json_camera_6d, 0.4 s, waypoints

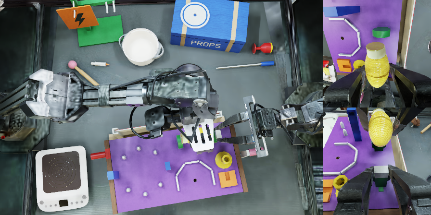R 151 69 771, -92 23 32, -17 -96 22, 22. L 90 68 732, 4 42 90, -15 -89 43, 38. Camera 949, -1 -21 -98
{"right": {"position": [0.151, 0.069, 0.771], "rotation": [-0.360, -0.149, -0.921, -0.166, -0.961, 0.220], "gripper": 0.022}, "left": {"position": [0.090, 0.068, 0.732], "rotation": [-0.988, 0.154, -0.028, -0.151, -0.892, 0.425], "gripper": 0.038}}

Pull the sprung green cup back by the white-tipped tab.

{"right": {"position": [0.160, 0.068, 0.771], "rotation": [-0.355, -0.149, -0.923, -0.168, -0.961, 0.220], "gripper": 0.017}, "left": {"position": [0.090, 0.068, 0.732], "rotation": [-0.988, 0.154, -0.028, -0.151, -0.892, 0.425], "gripper": 0.000}}
